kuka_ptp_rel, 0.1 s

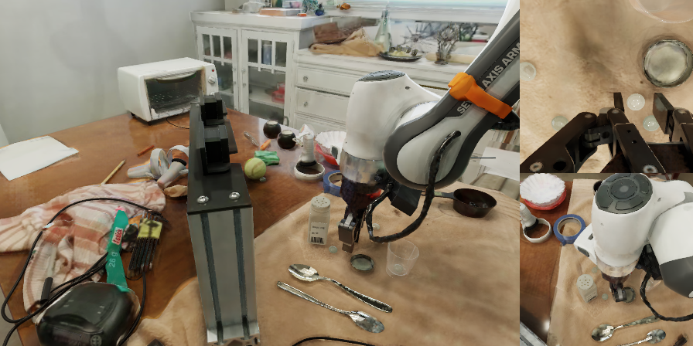R joints 6 15 -4 -140 1 154 2, 487 21 29, 1 0 -100, 1 100 0, 34. Camera 380 542 491, 46 -73 -51, -85 -53 -1

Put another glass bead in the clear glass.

PTP_REL {A1 -0.01, A2 0.16, A3 0.04, A4 -0.01, A5 0.01, A6 0.17, A7 0.01}
GRIP(34.5)
